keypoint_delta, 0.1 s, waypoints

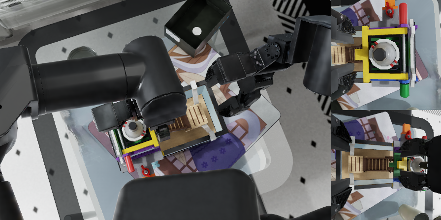R 115 933 235, -47 87 -16, -34 -1 94, 50. L -18 969 184, 0 100 -1, -32 1 95, 36. Camera 1174, 0 98 21, 100 0 0

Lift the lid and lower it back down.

R500500499501500497499499506 L499476501501499506504499497
